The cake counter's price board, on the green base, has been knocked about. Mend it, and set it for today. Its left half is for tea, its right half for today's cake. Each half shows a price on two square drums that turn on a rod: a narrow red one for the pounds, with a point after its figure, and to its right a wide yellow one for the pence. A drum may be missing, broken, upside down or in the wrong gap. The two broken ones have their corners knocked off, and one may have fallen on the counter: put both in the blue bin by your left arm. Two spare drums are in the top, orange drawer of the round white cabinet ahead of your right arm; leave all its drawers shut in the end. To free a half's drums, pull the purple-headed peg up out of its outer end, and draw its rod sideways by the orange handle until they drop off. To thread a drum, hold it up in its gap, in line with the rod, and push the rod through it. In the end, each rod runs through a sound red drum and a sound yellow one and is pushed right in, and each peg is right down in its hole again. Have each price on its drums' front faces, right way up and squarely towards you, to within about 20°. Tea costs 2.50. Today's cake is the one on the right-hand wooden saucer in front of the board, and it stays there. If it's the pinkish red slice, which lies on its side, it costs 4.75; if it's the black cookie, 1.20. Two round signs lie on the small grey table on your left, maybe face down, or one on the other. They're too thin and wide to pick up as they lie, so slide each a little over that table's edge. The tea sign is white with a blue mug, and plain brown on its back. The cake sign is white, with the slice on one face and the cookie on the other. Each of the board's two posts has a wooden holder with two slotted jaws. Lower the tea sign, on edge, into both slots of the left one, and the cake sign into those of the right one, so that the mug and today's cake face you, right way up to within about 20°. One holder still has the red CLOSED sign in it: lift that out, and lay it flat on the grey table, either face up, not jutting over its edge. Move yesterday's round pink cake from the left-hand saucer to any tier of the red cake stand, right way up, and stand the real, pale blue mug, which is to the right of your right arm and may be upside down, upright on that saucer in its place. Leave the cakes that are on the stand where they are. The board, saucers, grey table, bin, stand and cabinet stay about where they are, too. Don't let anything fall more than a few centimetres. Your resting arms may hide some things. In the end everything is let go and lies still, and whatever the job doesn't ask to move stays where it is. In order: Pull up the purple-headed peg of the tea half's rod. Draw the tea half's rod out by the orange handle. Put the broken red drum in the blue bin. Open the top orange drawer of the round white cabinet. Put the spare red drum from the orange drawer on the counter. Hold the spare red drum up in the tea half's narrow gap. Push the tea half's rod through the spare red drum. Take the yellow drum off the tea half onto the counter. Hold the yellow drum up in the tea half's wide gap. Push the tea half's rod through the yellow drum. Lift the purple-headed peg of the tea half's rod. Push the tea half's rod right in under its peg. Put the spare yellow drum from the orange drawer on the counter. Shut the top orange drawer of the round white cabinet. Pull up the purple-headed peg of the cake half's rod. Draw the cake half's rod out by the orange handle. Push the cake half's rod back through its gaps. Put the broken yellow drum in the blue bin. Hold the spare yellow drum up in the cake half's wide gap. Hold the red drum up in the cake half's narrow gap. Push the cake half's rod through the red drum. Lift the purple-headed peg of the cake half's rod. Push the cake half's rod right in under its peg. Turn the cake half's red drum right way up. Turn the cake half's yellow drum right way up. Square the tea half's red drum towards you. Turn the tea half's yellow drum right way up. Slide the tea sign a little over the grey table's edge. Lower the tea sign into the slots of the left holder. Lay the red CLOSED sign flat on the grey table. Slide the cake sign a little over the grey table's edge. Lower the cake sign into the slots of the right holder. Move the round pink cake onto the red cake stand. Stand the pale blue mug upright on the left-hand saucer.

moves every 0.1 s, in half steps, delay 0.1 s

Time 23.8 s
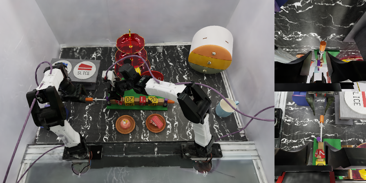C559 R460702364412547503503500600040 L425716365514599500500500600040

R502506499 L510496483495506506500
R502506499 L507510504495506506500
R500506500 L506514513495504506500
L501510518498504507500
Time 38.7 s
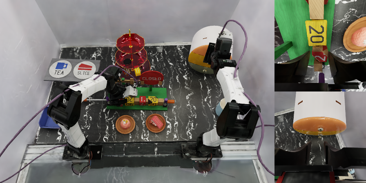C559 R601679405527552581595499469040 L475728364540592497497499400045

L496498501501498502484
L496498501501500502484
L496498501501500502492
L496498501501500502492
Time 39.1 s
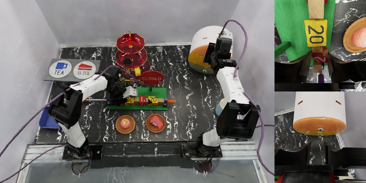C559 R601679405527552581595499469040 L475729364540592498497498400043

L496498501501500502492
L496498501
L496498501
hold
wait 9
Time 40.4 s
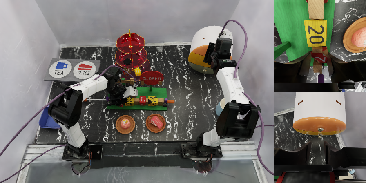C559 R601679405527552581595499469040 L475729364539592498497499400043

hold
hold
L502482501507500496490
L502466499510500493490
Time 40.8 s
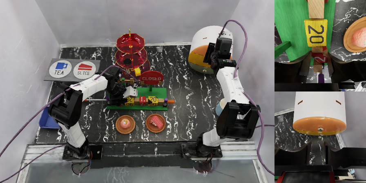C559 R601679405527552581595499469040 L475728364539592498497499400043

L502444499518500489490
L503426495523500485490
L501412489526502482490
L500410485528502481490
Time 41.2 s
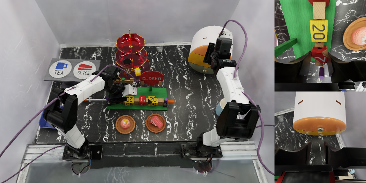C559 R601679405527552581595499469040 L474719365543590508498510401042

L469396480515480485490
L441382476502458491490
L413370473490438493490
L404356478488426493490
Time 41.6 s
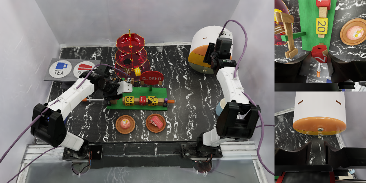C559 R601679405527552581595499469040 L468701364544587521512518402042

L397366469483424492490
L390384459479422492490
L375416449477422492490
L364438446477422492490
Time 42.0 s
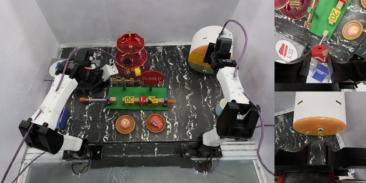C559 R601679405527552581595499469040 L450680363536587535548514414042

L354462442479424492490
L351472445481428491490
L352488449485430490490
L358496454489436491490
